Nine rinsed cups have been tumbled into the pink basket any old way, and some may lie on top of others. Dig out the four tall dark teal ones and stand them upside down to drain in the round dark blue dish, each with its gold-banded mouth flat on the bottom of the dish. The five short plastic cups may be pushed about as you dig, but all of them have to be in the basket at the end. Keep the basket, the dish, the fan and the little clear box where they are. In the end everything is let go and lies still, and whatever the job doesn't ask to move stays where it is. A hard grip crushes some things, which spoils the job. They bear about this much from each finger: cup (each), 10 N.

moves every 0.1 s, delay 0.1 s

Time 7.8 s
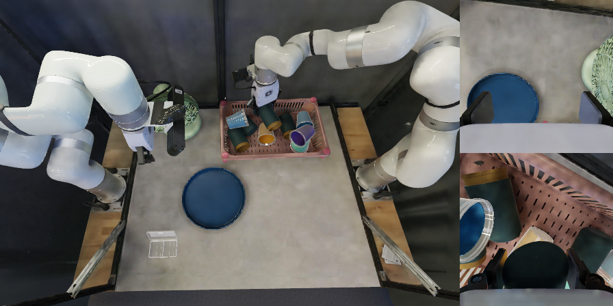C564 R535686390505600492412500453064e617585344 L443639325489599507488492599089e346583314

R463472453523498513500
R462477451523498513500
R460480451524498513500
R460485449524498513500
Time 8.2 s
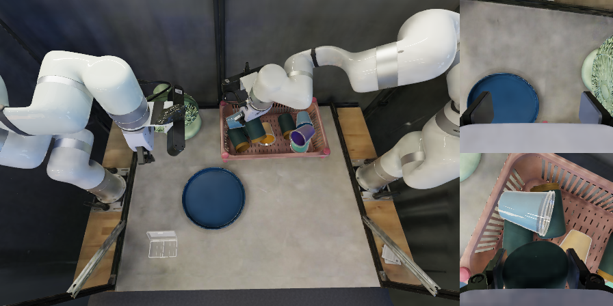C564 R518674372485595528412500453064e625580333 L443639325489599507488492599089e346583314

R457488449524498514500
R456493449524498513500
R455495448524498513500
R455500447524498513500
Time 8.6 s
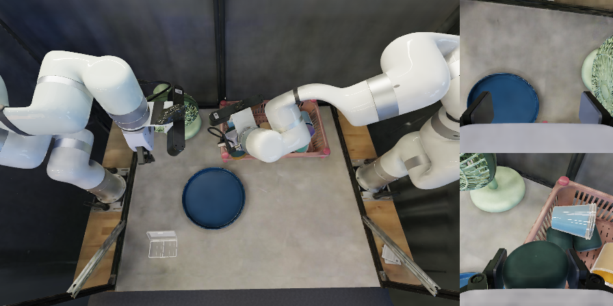C564 R501669352467573560412500453064e618583326 L443639325489599507488492599089e346583314

R454504447524498513500
R455514447523498512500
R456520448521499512500
R464531459514499508500
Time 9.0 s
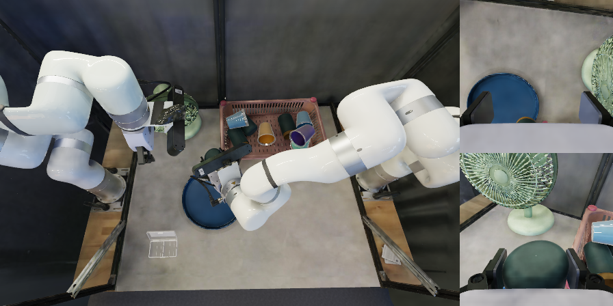C564 R483672331456540580413500452064e601596312 L443639325489599507488492599089e346583314

R471538468508499505500
R484534486504500503500
R493532493
R497522499
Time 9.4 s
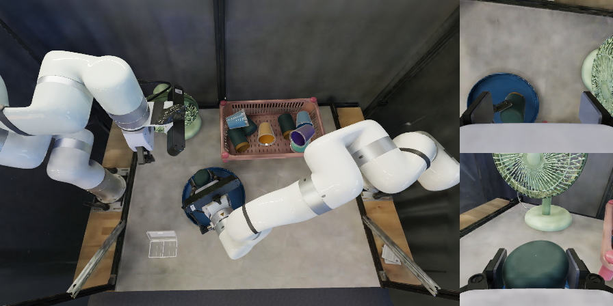C564 R473688321453528584413499451064e589615301 L443639325489599507488492599089e346583314

R499519500
R500513500
R500509500
R499504499
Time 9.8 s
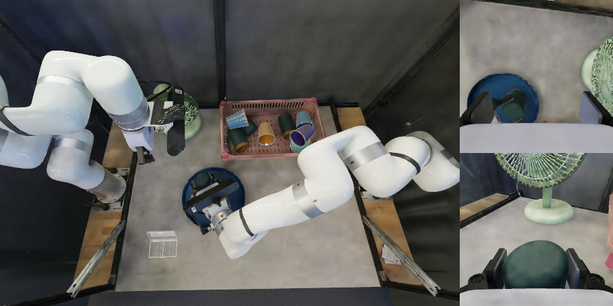C564 R473693321453527584413499451064e587619300 L443639325489599507488492599089e346583314

R500503498
R500502498
R500502498
R501502498
R501502499
R501502499
R501502499
R500501499500500500515
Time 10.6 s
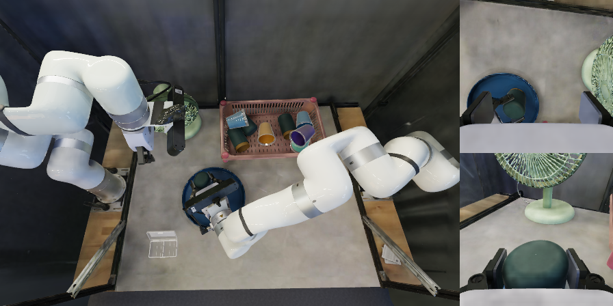C564 R473693321453527584413499451064e587619300 L443639325489599507488492599089e346583314

R500499500500500500515
R500499500500500500511
hold
hold
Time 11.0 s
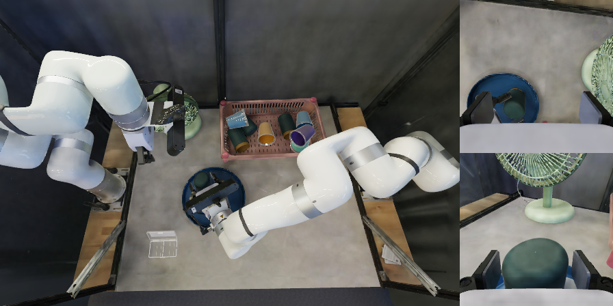C564 R473694321453527584413499451077e587619300 L443639325489599507488492599089e346583314

hold
R502493496
R504488492
R510477485
R515470483
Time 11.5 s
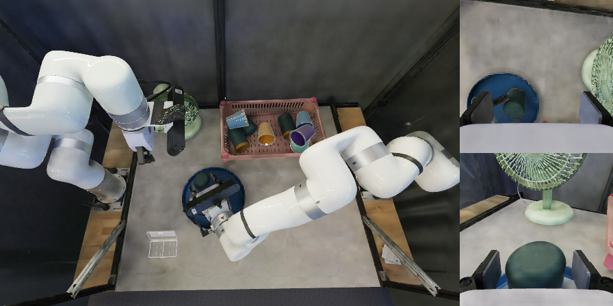C564 R475690319453527584413500451077e589616300 L443639325489599507488492599089e346583314

R524474497495499499500
R532482514492499499500
R542490535486500497500
R547499542479499495500
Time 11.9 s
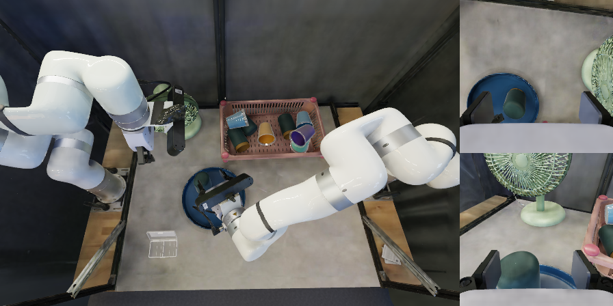C564 R485681319452536580414495450077e598601305 L443639325489599507488492599089e346583314

R548501550475500494500
R547505548473500493500
R546506548472501492500
R544506550472503492500
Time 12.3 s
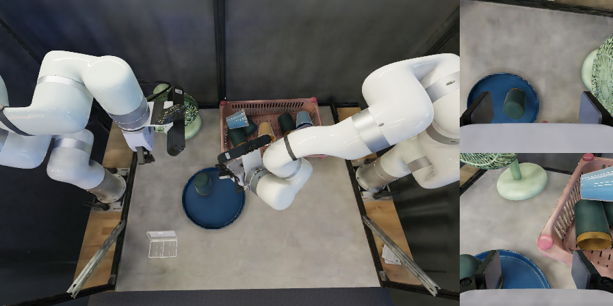C564 R503683336455568558414484452077e617584322 L443639325489599507488492599089e346583314

R541506548475504492500
R539508543477503492500
R533508536479503493500
R530507534481504493500
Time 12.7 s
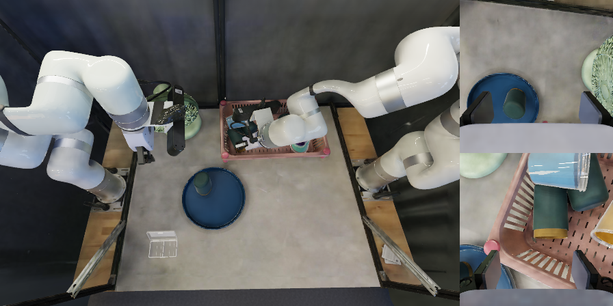C564 R519685354466590528410479461077e630578330 L443639325489599507488492599089e346583314

R530507532481503492500
R531506535479504492500
R534507540477505490500
R536507545475505488500
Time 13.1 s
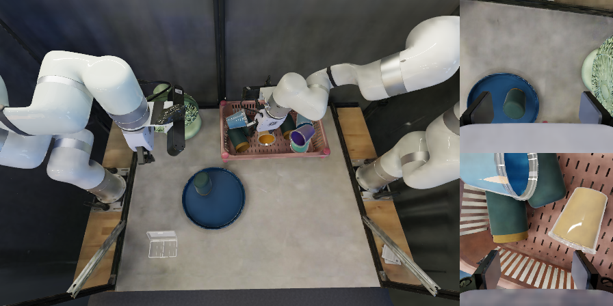C564 R533689367480598499406481471077e631578334 L443639325489599507488492599089e346583314

R536508548475505487500
R535509550476505487500
R537513549479504487500
R539516550481504488500
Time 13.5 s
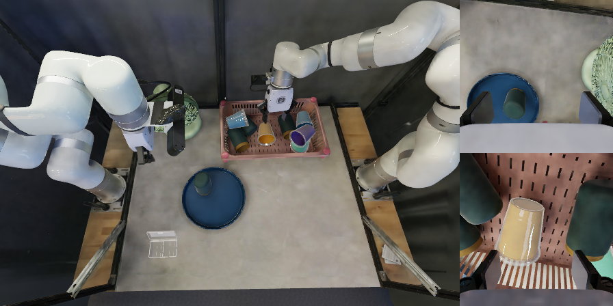C564 R550694384500593462402492480077e621584345 L443639325489599507488492599089e346583314

R532519538488503492500
R525521529494502495500
R515516512497500498500
R509514505
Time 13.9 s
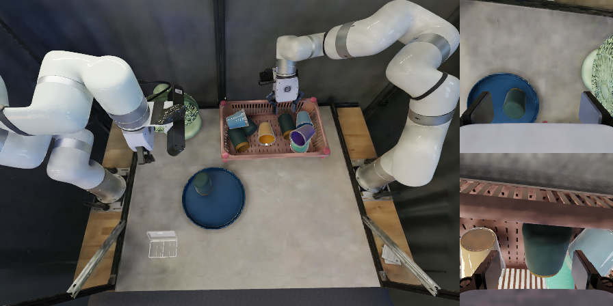C564 R563701398508585448401499484077e612593358 L443639325489599507488492599089e346583314

R503506500
R502502499
hold
hold
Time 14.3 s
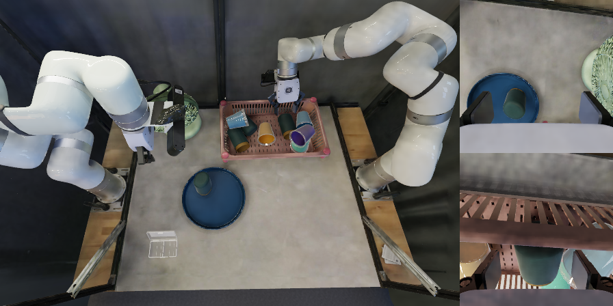C564 R564704399508585448401500484077e612593359 L443639325489599507488492599089e346583314

R501505498
R502509496
R503514491
R503518488
R503518487
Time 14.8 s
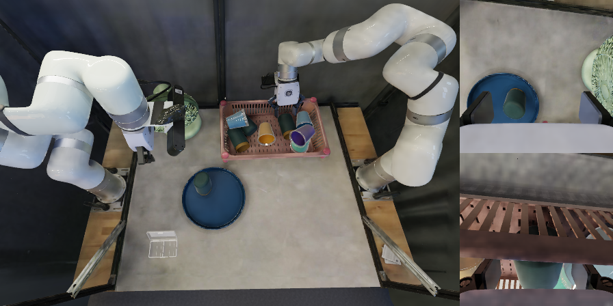C564 R565708397507585448401499484077e612594359 L443639325489599507488492599089e346583314

R503517489
R502513491
R502509493
R502504497500500499495
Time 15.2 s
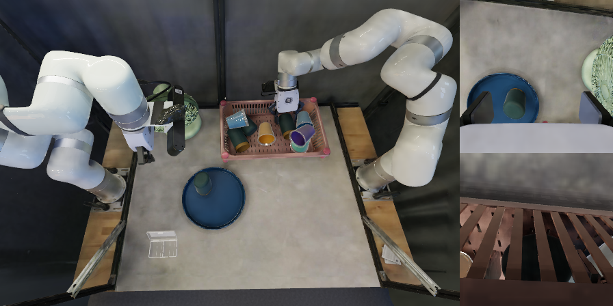C564 R566714393508585448401499484077e611594358 L443639325489599507488492599089e346583314

R502500500500500499495
R502498501500500500495
R503498502500500500495
R502499502500500500495
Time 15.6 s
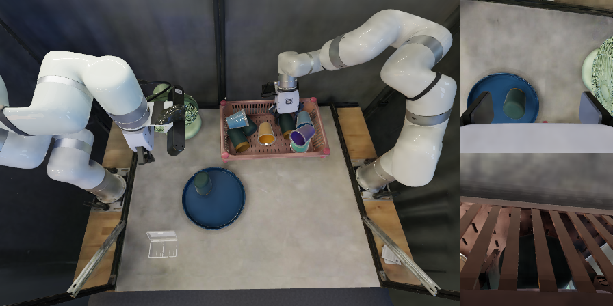C564 R566714393508585448401500484072e611594358 L443639325489599507488492599089e346583314

R501500501500500500495
R500500500500500500495
hold
hold
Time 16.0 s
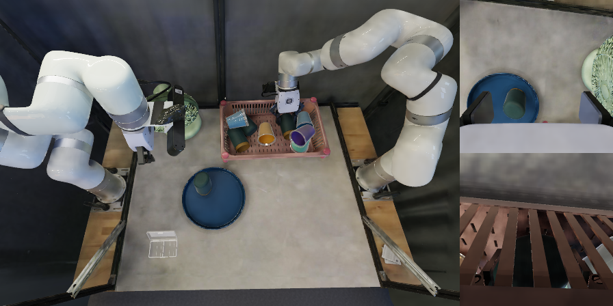C564 R567714393508585448401500484067e611594358 L443639325489599507488492599089e346583314

hold
hold
R500494504500500500495
R499488508500500500508
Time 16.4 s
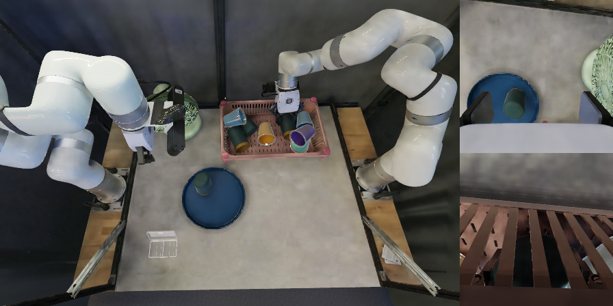C564 R567714393509585447401500484067e611594358 L443639325489599507488492599089e346583314

R497476516
R495467522
R488462518502500502500
R483461509503500502500
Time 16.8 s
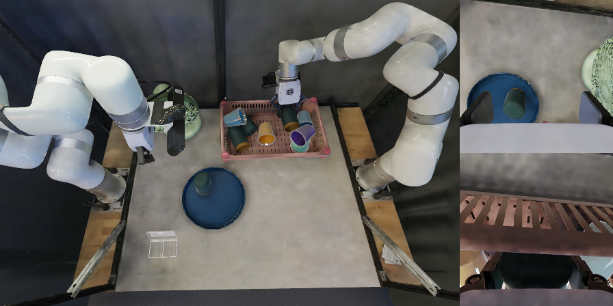C564 R566704398509584447401500484067e613593358 L443639325489599507488492599089e346583314

R470464485507498505500
R459468467511498508500
R457474450515496511500
R459481448519495513500
